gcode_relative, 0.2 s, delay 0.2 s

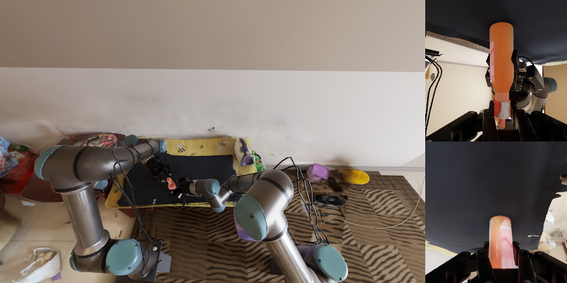R 353 302 123, 21 81 -55, -97 25 0, 42. L 357 309 209, -64 -77 -9, 77 -64 0, 29. Camera -49 54 1049, 64 1 -77, 2 -100 0

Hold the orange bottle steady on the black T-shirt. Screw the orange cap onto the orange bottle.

T1 G91 G1 X0.0 Y0.0 Z0.0 A0.0 B0.0 C0.0 S2.4
T2 G91 G1 X0.6 Y0.1 Z-1.2 A0.0 B0.0 C0.0 S0.0
